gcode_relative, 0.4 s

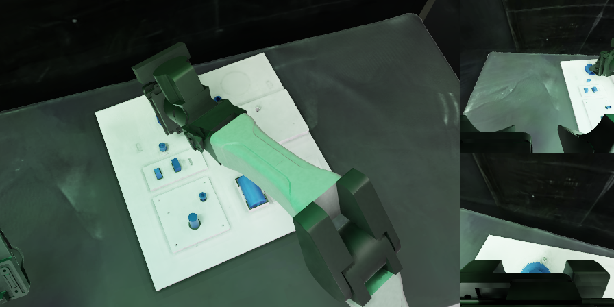R 596 -28 40, 75 23 -61, 29 -96 -1, 29. L 340 254 222, 76 1 -65, 1 -100 0, 73. Camera 157 -8 767, 40 -13 -91, -31 -95 0

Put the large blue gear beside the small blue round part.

T1 G91 G1 X0.1 Y-0.2 Z-6.3 A-1.3 B4.0 C0.0 S0.0
